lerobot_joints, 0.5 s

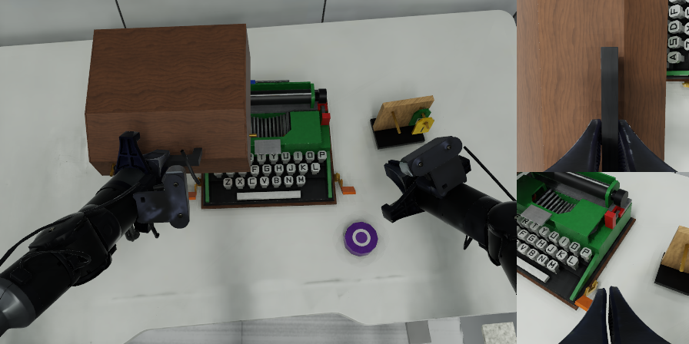R joints -4 74 -32 75 29 -96, 320 -239 168, 66 41 -63, 49 -87 -4, 0. L joints -34 82 -47 47 12 21, 341 101 205, 71 -33 -62, -65 0 -76, 9. Camera 23 -17 946, 37 -2 -93, -7 -100 0
{"right_j1.pos": -4.2, "right_j2.pos": 74.3, "right_j3.pos": -32.2, "right_j4.pos": 74.8, "right_j5.pos": 29.1, "right_j6.pos": -96.3, "right_grip.pos": 0, "left_j1.pos": -34.2, "left_j2.pos": 81.6, "left_j3.pos": -46.7, "left_j4.pos": 47.1, "left_j5.pos": 11.6, "left_j6.pos": 20.8, "left_grip.pos": 9}

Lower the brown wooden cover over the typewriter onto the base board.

{"right_j1.pos": -12.1, "right_j2.pos": 68.0, "right_j3.pos": -28.0, "right_j4.pos": 74.6, "right_j5.pos": 40.0, "right_j6.pos": -104.6, "right_grip.pos": 0, "left_j1.pos": -47.7, "left_j2.pos": 88.7, "left_j3.pos": -60.9, "left_j4.pos": 50.0, "left_j5.pos": 28.3, "left_j6.pos": 12.7, "left_grip.pos": 0}
